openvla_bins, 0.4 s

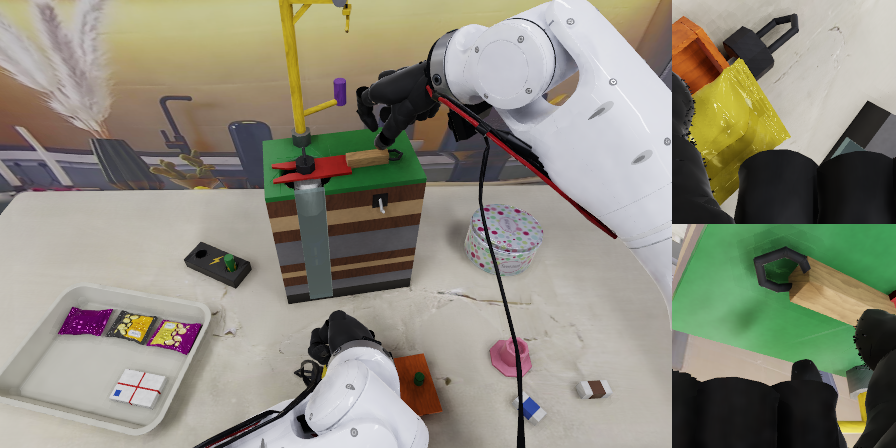R 61 -131 599, -39 68 62, 16 71 -68, 30, tips -33 -124 207, -20 -154 204, -30 -119 117, -5 -123 123, 0 -119 94. L -4 215 629, -18 65 73, 1 -75 67, 48, tips -18 109 223, -7 165 213, -11 112 130, -3 124 111, 16 121 105. Camera 673, -4 -69 -72

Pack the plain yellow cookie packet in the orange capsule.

128 128 128 128 128 128 86 128 128 128 128 128 128 128 128 128 128 128 128 128 128 128 135 130 130 125 122 124 6 128 128 128 128 128 128 128 128 128 128 128 128 128 128 128
